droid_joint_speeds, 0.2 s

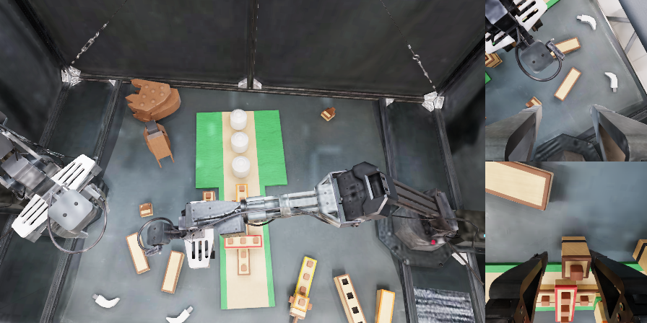R joints 10 48 -39 -1 80 1, -88 77 31, 0 -1 -100, 99 14 0, 47. L joints -30 -36 25 2 80 -2, -116 262 275, -16 -31 -94, -87 49 -1, 48. Camera -260 -17 867, 44 2 -90, 8 -100 1

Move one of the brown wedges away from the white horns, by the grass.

[0.01, -0.08, -0.29, 0.00, 0.37, 0.00, 0.23, 0.00, 0.00, 0.00, 0.00, 0.00, 0.00, 0.24]
